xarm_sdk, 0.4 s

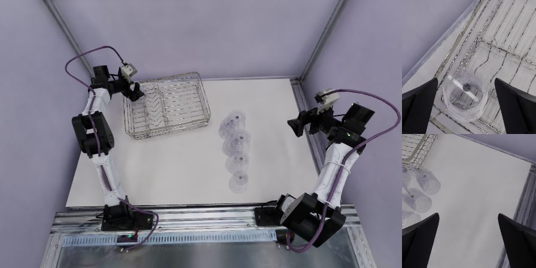R 298 -365 279, 85 41 -34, 43 -90 0, 90. L 607 311 133, 64 -62 -46, -74 -65 -16, 84. Camera -156 -6 947, 51 1 -86, -3 -100 -2
right.set_servo_cartesian([298.2, -365.4, 279.2, 179.2, -70.1, 26.3])
right.set_gripper_position(849)
left.set_servo_cartesian([606.7, 310.8, 132.8, -161.2, -61.2, -65.4])
left.set_gripper_position(798)

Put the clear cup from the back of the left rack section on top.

right.set_servo_cartesian([298.2, -365.3, 279.2, 179.1, -70.1, 26.5])
right.set_gripper_position(850)
left.set_servo_cartesian([604.9, 315.2, 116.8, -161.8, -61.1, -64.7])
left.set_gripper_position(796)
